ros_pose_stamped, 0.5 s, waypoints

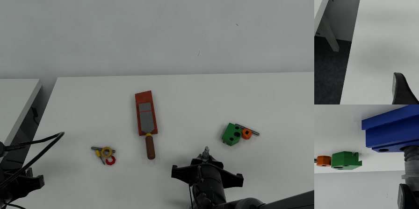R 303 -66 67, 81 -14 -56, 18 98 2, 16. L 259 336 122, 70 9 -71, 13 -99 0, 26. Camera 25 29 580, 67 2 -74, -2 -100 -5
right_pose: {position: {x: 0.3035, y: -0.0656, z: 0.0669}, orientation: {x: 0.083, y: 0.880, z: -0.034, w: 0.466}}
right_gripper: {position: 0.0165}
left_pose: {position: {x: 0.2591, y: 0.3355, z: 0.1219}, orientation: {x: -0.923, y: -0.059, z: -0.380, w: 0.027}}
left_gripper: {position: 0.0256}

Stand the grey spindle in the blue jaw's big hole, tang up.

right_pose: {position: {x: 0.3058, y: -0.0650, z: 0.0666}, orientation: {x: 0.085, y: 0.876, z: -0.032, w: 0.474}}
right_gripper: {position: 0.0000}
left_pose: {position: {x: 0.2588, y: 0.3357, z: 0.1218}, orientation: {x: -0.923, y: -0.059, z: -0.380, w: 0.027}}
left_gripper: {position: 0.0260}
